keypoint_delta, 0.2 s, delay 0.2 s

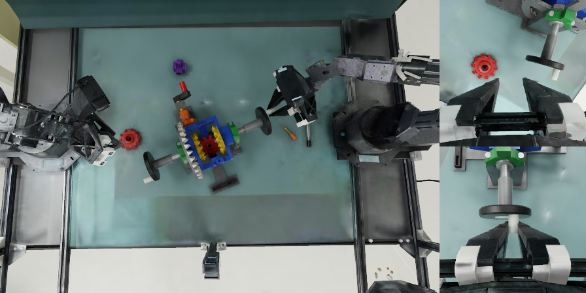R 153 675 211, -55 80 -23, -39 0 92, 12. L -248 632 122, 41 91 3, 62 -25 -75, 34. Camera 797, 2 99 16, 100 -2 0

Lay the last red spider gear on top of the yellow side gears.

R500500500498500504502500496 L498506510508497508481507489
